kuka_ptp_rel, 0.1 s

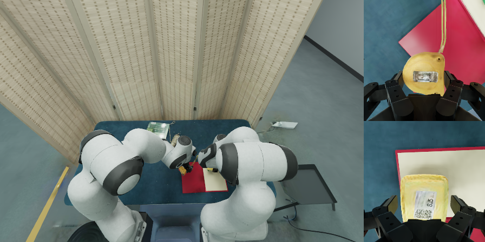R joints -4 4 5 -160 1 165 42, 376 -245 57, 0 1 -100, -100 -5 0, 85. L joints -39 6 -2 -149 1 154 -53, 327 -36 85, -1 1 -100, -56 -83 0, 63. Camera -112 -48 1077, 65 3 -76, 6 -100 0

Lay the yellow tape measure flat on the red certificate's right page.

R: PTP_REL {A1 -0.11, A2 -2.77, A3 -0.10, A4 -0.02, A5 0.38, A6 -2.76, A7 -0.53}
L: PTP_REL {A1 -0.34, A2 0.17, A3 -0.31, A4 0.21, A5 0.06, A6 -0.04, A7 -0.61}
L: GRIP(23.7)
